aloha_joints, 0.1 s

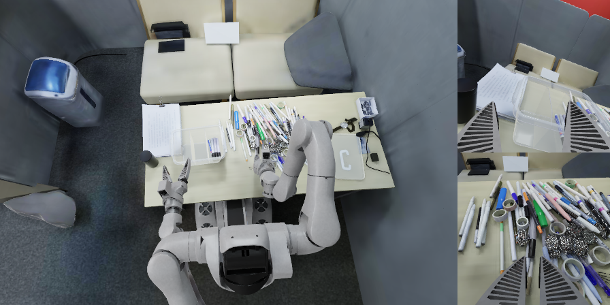R joints 41 -6 -168 -152 147 76 -44, 413 -151 70, 62 -3 -78, -4 -100 0, 23. L joints 141 -18 -10 -167 -18 31 -11, 354 272 207, 93 3 -37, 15 -94 31, 119. Camera 33 34 1272, 32 -1 -95, -6 -100 -1
[2.455, -0.318, -0.177, -2.914, -0.311, 0.535, -0.184, 0.99, 0.722, -0.107, -2.928, -2.659, 2.560, 1.334, -0.772, 0.19]

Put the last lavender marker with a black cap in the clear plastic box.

[2.455, -0.318, -0.177, -2.914, -0.311, 0.535, -0.184, 0.99, 0.678, -0.086, -2.922, -2.614, 2.561, 1.366, -0.787, 0.19]
